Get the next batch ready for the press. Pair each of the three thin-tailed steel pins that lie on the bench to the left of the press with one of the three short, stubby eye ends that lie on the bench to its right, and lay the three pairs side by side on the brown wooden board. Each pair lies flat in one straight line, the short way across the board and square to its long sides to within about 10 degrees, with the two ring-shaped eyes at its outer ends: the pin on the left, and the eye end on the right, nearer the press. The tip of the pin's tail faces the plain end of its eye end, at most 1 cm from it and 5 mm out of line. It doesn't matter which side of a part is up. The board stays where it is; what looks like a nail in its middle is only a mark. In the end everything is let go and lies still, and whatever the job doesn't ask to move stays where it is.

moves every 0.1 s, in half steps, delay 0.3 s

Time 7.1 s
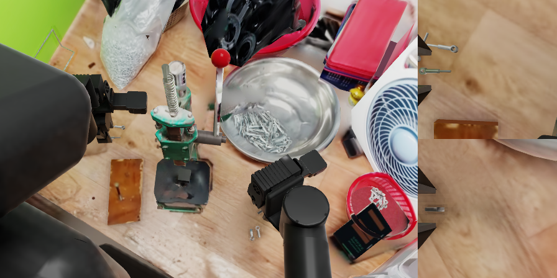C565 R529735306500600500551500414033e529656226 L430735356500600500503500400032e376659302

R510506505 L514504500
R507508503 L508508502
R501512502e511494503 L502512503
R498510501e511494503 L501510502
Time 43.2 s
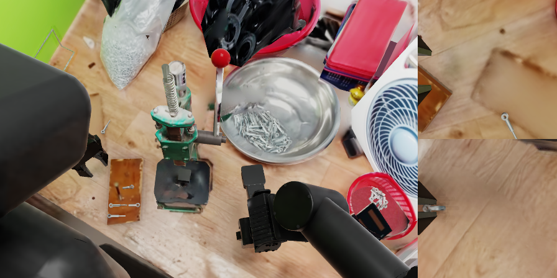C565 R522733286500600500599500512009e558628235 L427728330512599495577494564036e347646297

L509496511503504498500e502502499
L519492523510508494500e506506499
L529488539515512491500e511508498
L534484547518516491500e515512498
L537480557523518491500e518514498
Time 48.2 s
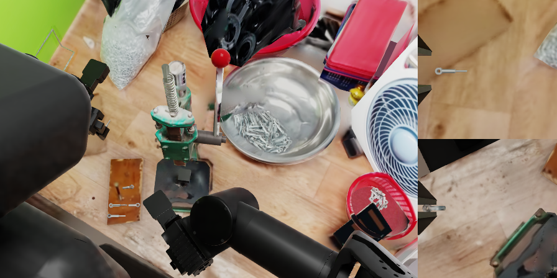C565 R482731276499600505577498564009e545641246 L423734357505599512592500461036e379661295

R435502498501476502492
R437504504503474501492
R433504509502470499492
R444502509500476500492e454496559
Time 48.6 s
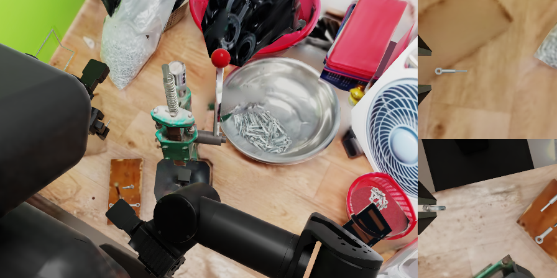C565 R469731276498600506564496577009e536645254 L423734357505599512592500461036e379661295

R451502519502474499492e452486567
R448504530502466496492
R460500523501476497492
R470500528501476497492
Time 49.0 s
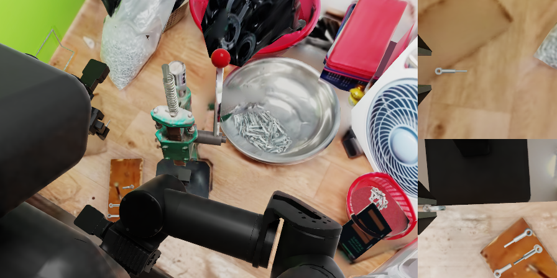C565 R458732278498600506549496587009e526645264 L423734357505599512592500461036e379661295

R469504541498468497492
R475500562498464497492e449450574
R494498567499466494492e469478533
R506498551500478496492
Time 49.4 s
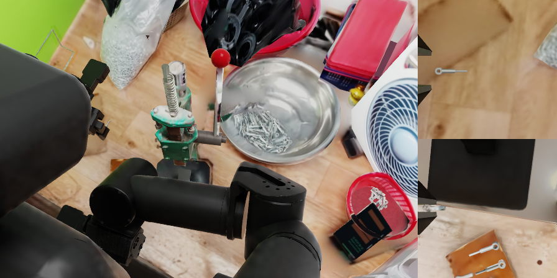C565 R449732284497600505529496595009e517642274 L423734357505599512592500461036e379661295

R500498526496486500492
R505498523496486500492
R512498523497488499492
R510498520497492499492
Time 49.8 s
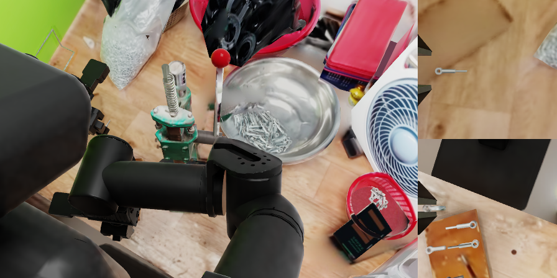C565 R449732295499600503512497599009e512638280 L423734357505599512592500461036e379661295

R511500517499492498492
R507500512499494498492
R509500511499494498492
R506500510497494499492
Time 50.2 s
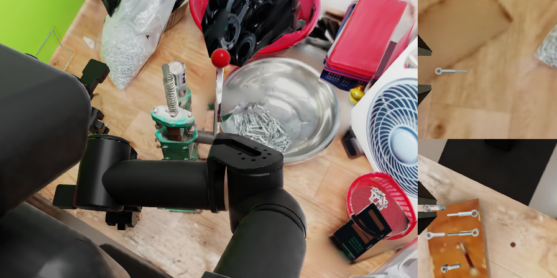C565 R451732300500600501505499600009e513637282 L423734357505599512592500461036e379661295

R507502512
R506502510499496498492
R505502504
hold
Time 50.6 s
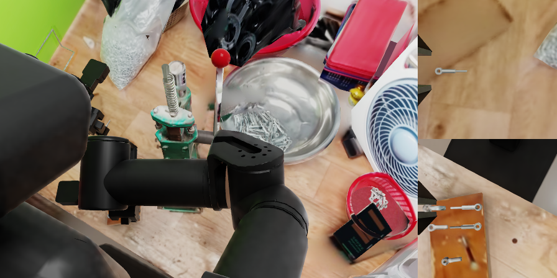C565 R452732302500600500502500600009e513636282 L423734357505599512592500461036e379661295

R501502494
R500502496
R500502496
R500502496
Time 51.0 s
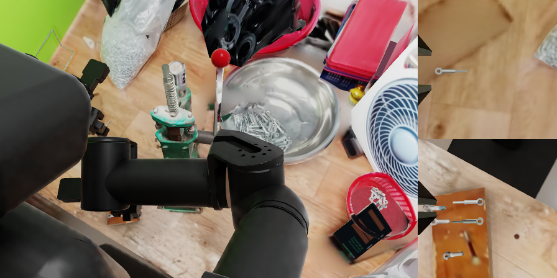C565 R452731304501600500500500600009e513636282 L423734357505599512592500461036e379661295

hold
hold
hold
hold
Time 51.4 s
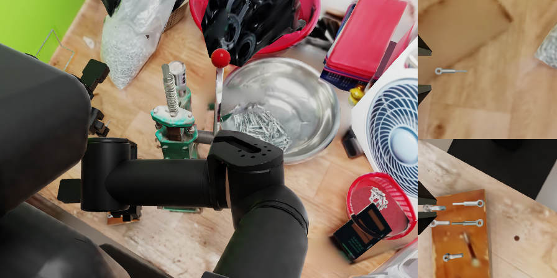C565 R452732303501600500500500600009e513636282 L423734357505599512592500461036e379661295

R503504493 L505508511500500500489
R504508488 L511516521500500500489
R504514491 L507518519501500502492
R501518497 L504516510e475488525
R501516502 L499514503e467486523
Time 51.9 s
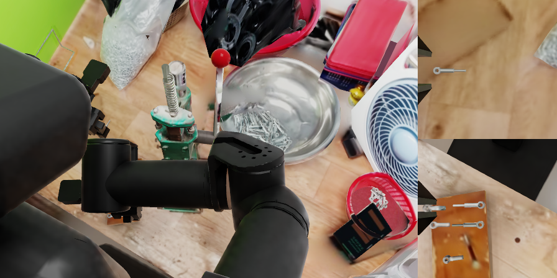C565 R453733302501600499500501600009e513636282 L424736358505599512592500461027e378661297

R499512503 L490514504
R498508501 L495508503
R498504501e501510490 L499504503
R499502503501500502514e504510491 L499500503500500500475e483492515
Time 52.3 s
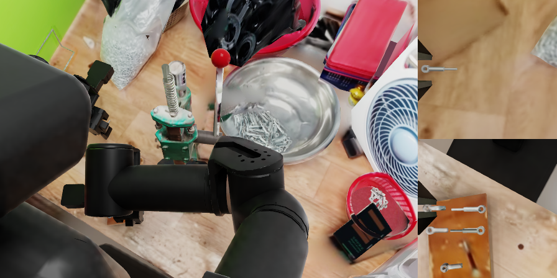C565 R453736301501600499500501600009e513638281 L424739359505599512592500461025e375659300

R499500498499502503508 L499500503500500500475e485492514
R498498501500502500506 L494500506502500503485
L498502504501500502492
L498500501500500500492
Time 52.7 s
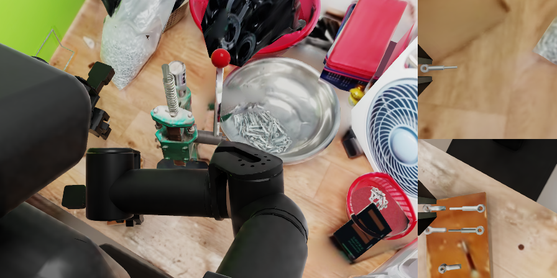C565 R454736302501600500500500600017e513639280 L425739359505599512592500461009e374659301

L497500499500500500492
R501478502 L497474499
R502454499 L500450500
R498462501 L503462505
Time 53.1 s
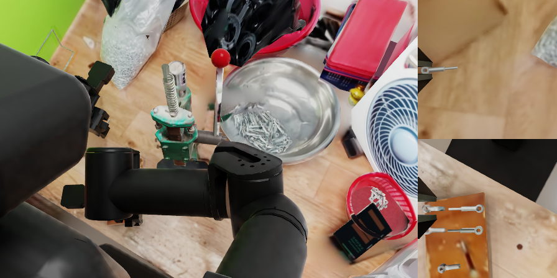C565 R453736302501600500500500600017e513638280 L424739360505599512592501461009e374658302

R500486504 L504488502e488494507
Le485492509
L496500498
L500500500
